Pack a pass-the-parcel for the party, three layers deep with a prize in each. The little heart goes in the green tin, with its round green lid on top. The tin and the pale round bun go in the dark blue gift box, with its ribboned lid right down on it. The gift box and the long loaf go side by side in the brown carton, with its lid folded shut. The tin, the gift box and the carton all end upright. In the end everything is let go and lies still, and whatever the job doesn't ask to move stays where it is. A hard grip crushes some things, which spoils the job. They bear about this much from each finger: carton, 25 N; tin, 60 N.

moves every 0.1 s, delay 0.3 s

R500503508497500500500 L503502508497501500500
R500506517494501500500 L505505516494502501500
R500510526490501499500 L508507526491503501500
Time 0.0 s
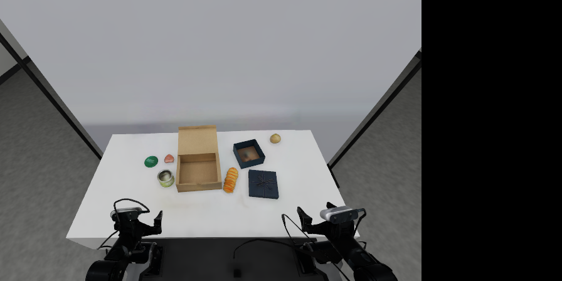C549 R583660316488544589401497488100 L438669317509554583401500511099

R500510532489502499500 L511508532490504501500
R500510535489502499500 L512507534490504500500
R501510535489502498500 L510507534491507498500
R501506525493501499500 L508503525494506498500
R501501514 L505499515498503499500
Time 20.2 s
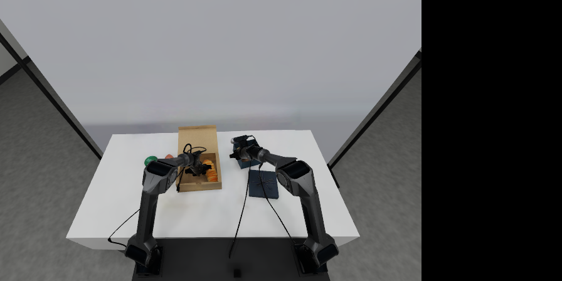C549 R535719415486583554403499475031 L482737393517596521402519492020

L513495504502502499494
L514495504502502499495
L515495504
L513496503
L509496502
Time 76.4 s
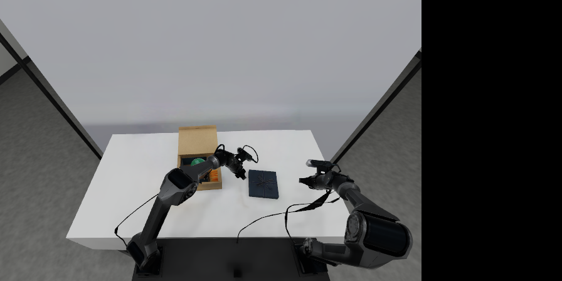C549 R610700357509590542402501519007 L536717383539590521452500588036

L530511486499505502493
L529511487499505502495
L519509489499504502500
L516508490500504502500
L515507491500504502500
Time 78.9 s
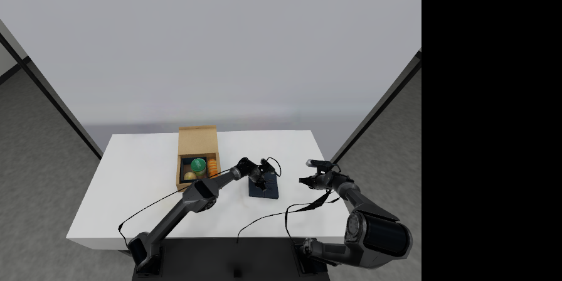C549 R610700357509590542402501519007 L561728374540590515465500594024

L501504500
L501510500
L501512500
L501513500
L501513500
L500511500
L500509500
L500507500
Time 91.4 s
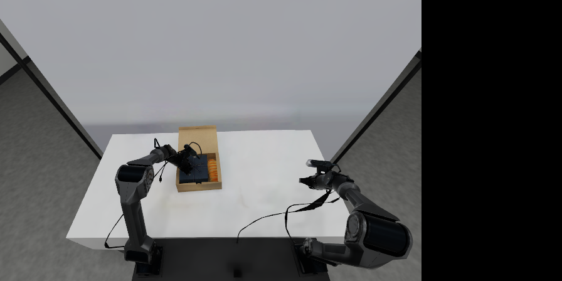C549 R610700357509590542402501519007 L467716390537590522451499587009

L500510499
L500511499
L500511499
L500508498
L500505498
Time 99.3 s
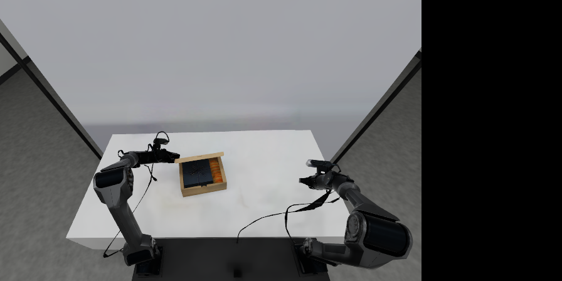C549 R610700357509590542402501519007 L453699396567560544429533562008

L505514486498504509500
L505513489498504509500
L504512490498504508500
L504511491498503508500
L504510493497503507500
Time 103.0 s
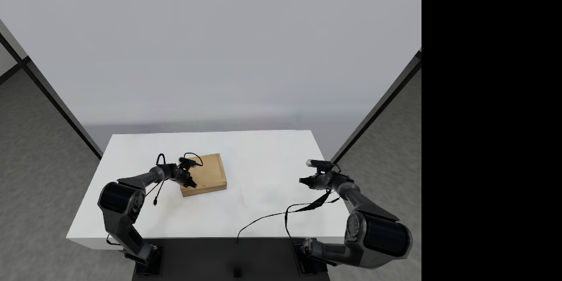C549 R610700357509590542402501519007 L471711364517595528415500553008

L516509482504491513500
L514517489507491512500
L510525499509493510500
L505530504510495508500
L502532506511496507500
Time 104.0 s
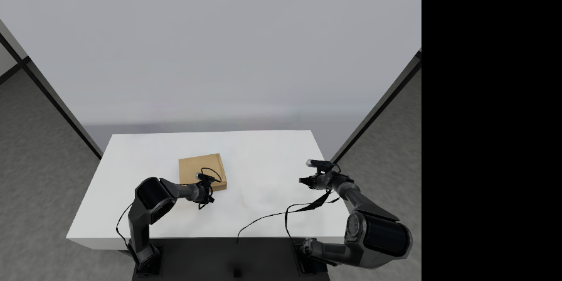C549 R610700357509590542402501519007 L480727358486589544412468536008

L495504514504499502500
L494499517503499501500
L491497516
L489497514
L489498512
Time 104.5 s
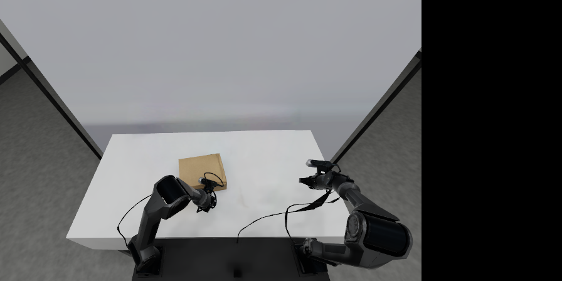C549 R610700357508590542402501519007 L481734360483586548414464535008

L488498511
L486498512
L485498511
L485498510
L485498510
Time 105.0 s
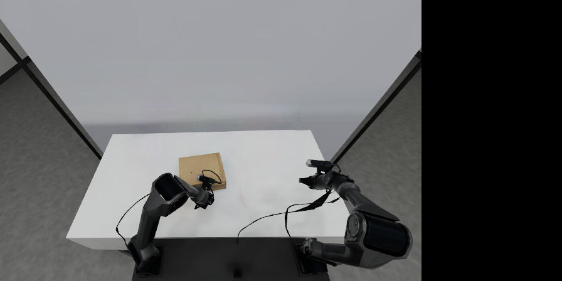C549 R610700357508590542402501519007 L478734364483586549413464534008

L488497508
L491497505
L493497503
L494497503
L495494496
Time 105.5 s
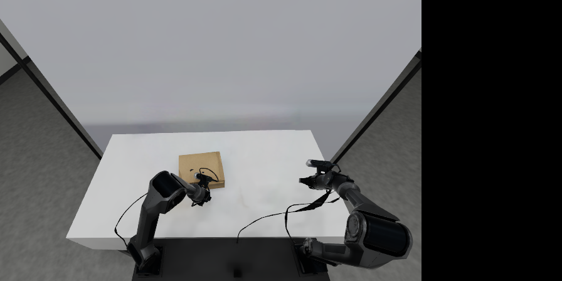C549 R610700357508590542402501519007 L475734366483586549414464535008

L496492489
L498488482
L501485477
L502479479498498499500
L500474484496498499500
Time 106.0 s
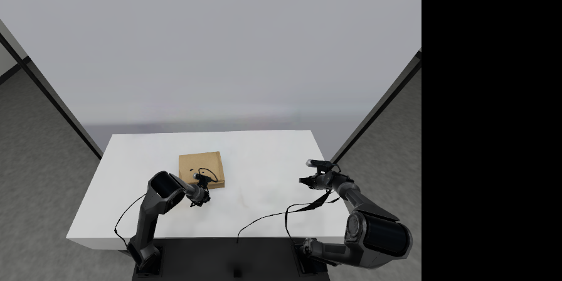C549 R610700357508590542402501519007 L474733364483586549414463535008

L498471488494499499500
L498470489493500499500
L499469490492500498500
L501468492492500497500
L501471493493499497500
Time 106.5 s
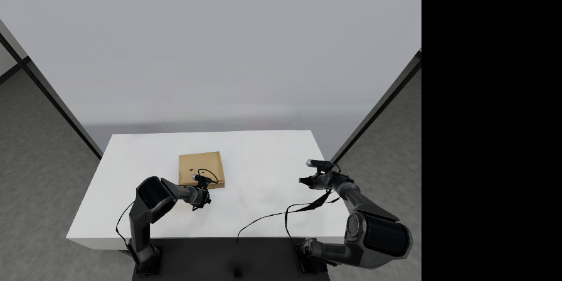C549 R610700357508590542402501519007 L475724357485588544413467536008

L501473494494499498500
L500482496496499499500
L500489499
L500495500
L501496501
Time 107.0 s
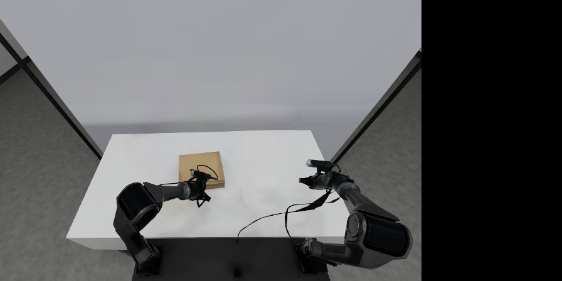C549 R610700357508590542402501519007 L475713354487593535412473539008

L501496502
L501496502
L501496502
L501497501
hold
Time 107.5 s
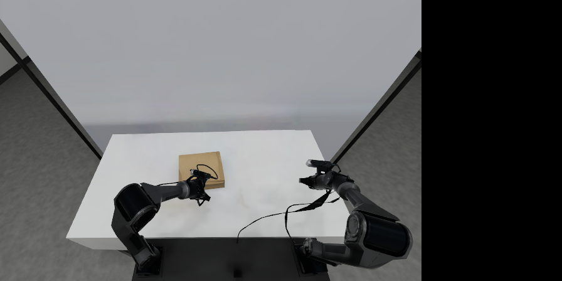C549 R610700357508590542402501519007 L475713354487593535412473539008

hold
hold
hold
R500500500500500500540 L493497500500501499511
R500500500500500500540 L485494500501502499511
R500500500500500500540 L476492499501503498528
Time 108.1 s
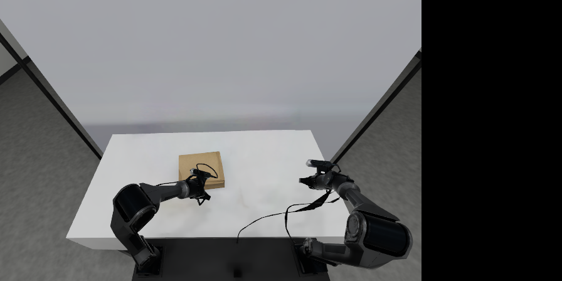C549 R610700357508590542402501519007 L475712354487593535412473538008

R500500500500500500540 L471493496500504498523
R500500500500500500540 L471493496500505498533
R500500500500500500530 L472493496500505498522
R500500500500500500515 L482497496499504498511
R500500500500500500505 L484498496499504498523
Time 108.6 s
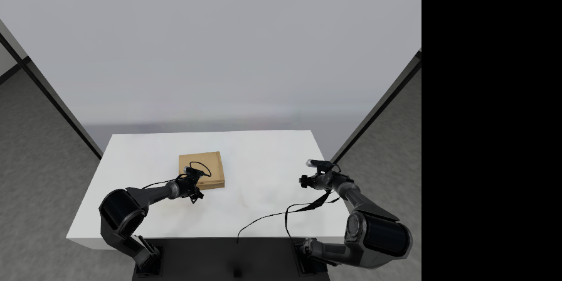C549 R610700357508590542402501519085 L466708354489592537412474540050

L486498497500504498522
L486497497500504498511
L489498497500503499500
L491499497500503499517
L492500497500502499517
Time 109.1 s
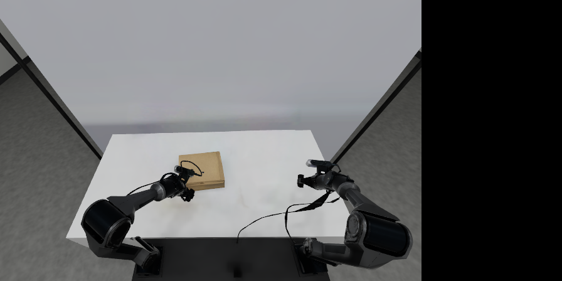C549 R610700357508590542402501519099 L458705354493593537413476543082

L492501498500502498509
L493501498
L494500498
L495501498
L498502498
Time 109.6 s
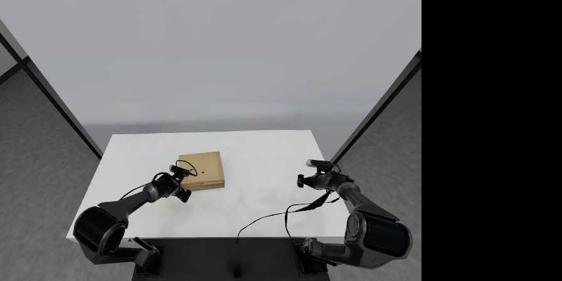C549 R610700357508590542402501519099 L454703353495593537414477545098

L499503497
L501503498
L501503498
L501503498
L501503498
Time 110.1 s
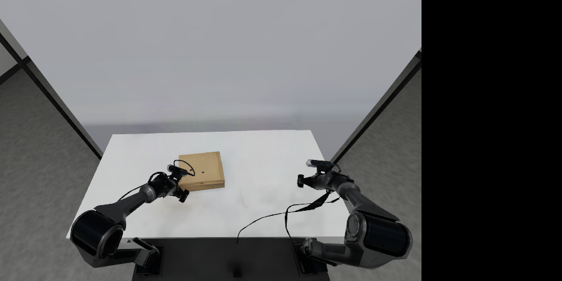C549 R610700357508590542402501519099 L452702353495593537414477545098

L501503499
L501502499
hold
hold
hold
hold
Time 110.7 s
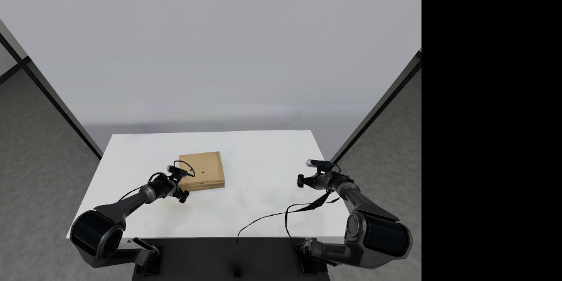C549 R610700357508590542402501519099 L453703353496593537414478546098

hold
hold
hold
hold
hold
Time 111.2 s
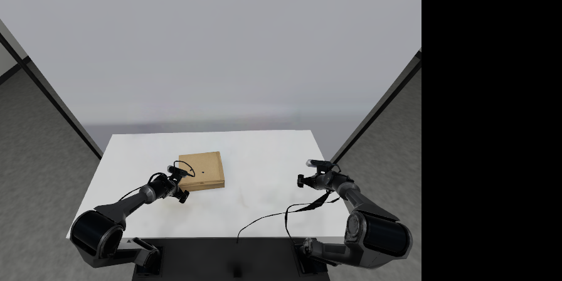C549 R610700357508590542402501519099 L453703353496593537414478546098

hold
hold
hold
hold
hold
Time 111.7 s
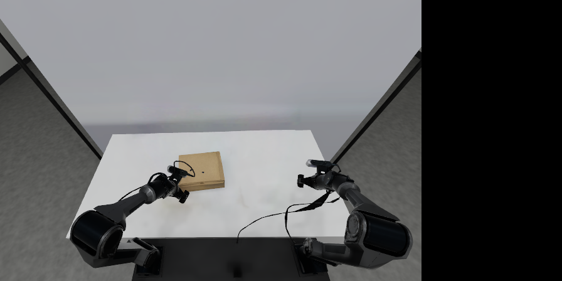C549 R610700357508590542402501519099 L453703353496593537414478546098

done
